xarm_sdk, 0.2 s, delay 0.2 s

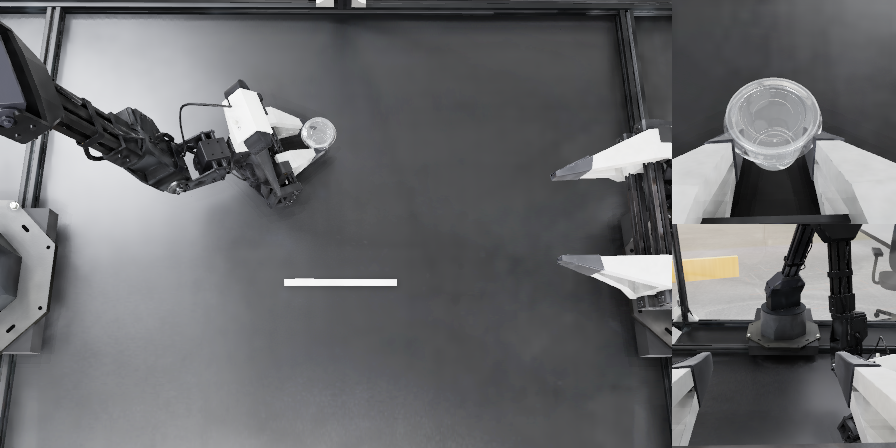R -4 -183 326, 0 100 7, 100 0 2, 65. L 201 40 12, 37 -84 -40, -92 -40 -1, 31. Camera -151 7 812, 28 0 -96, 0 -100 0
right.set_servo_cartesian([-4.2, -183.3, 326.3, 19.0, -85.9, -108.8])
right.set_gripper_position(843)
left.set_servo_cartesian([200.8, 40.0, 11.6, -178.4, -66.5, -67.7])
left.set_gripper_position(402)

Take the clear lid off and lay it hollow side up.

right.set_servo_cartesian([1.9, -168.5, 285.3, 82.8, -71.1, -173.8])
left.set_servo_cartesian([186.5, 40.0, 47.2, -195.0, -66.0, -52.5])
left.set_gripper_position(365)
